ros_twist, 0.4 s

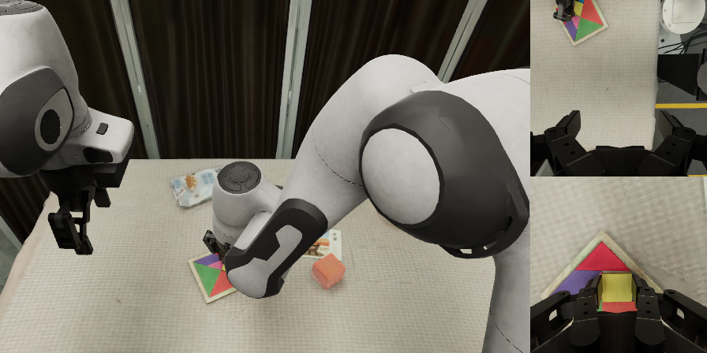R 449 52 31, 18 6 -98, -29 -95 -11, 32. L 329 252 304, -1 0 -100, -100 1 1, 85. Camera -49 12 784, 71 -3 -70, -1 -100 3

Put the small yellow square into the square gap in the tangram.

right_twist: {linear: {x: 0.000, y: 0.000, z: 0.000}, angular: {x: 0.00, y: 0.00, z: 0.00}}
right_gripper: {position: 0.044}
left_twist: {linear: {x: 0.000, y: 0.000, z: 0.000}, angular: {x: 0.00, y: 0.00, z: 0.00}}
left_gripper: {position: 0.085}
